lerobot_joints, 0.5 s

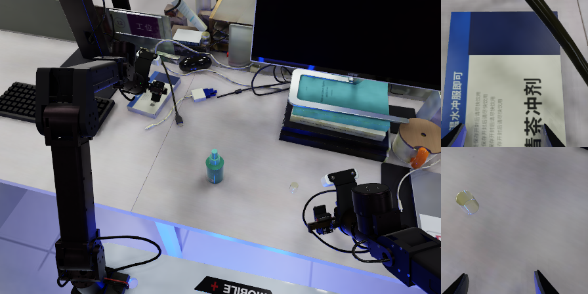R joints 26 57 20 -7 1 0, 251 -181 54, 63 30 -72, 44 -90 0, 52. L joints 10 125 97 -23 12 16, 560 363 35, 58 -11 -80, -18 -98 1, 57. Camera -121 0 725, 59 12 -80, 20 -98 0
{"right_j1.pos": 26.2, "right_j2.pos": 56.5, "right_j3.pos": 20.0, "right_j4.pos": -7.0, "right_j5.pos": 1.4, "right_j6.pos": 0.0, "right_grip.pos": 59, "left_j1.pos": 10.0, "left_j2.pos": 125.0, "left_j3.pos": 96.6, "left_j4.pos": -22.7, "left_j5.pos": 12.5, "left_j6.pos": 16.0, "left_grip.pos": 65}

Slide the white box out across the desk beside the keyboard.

{"right_j1.pos": 30.1, "right_j2.pos": 66.5, "right_j3.pos": 25.0, "right_j4.pos": -1.7, "right_j5.pos": 2.1, "right_j6.pos": 0.0, "right_grip.pos": 58, "left_j1.pos": 12.5, "left_j2.pos": 122.2, "left_j3.pos": 88.5, "left_j4.pos": -17.8, "left_j5.pos": 14.0, "left_j6.pos": 17.6, "left_grip.pos": 64}
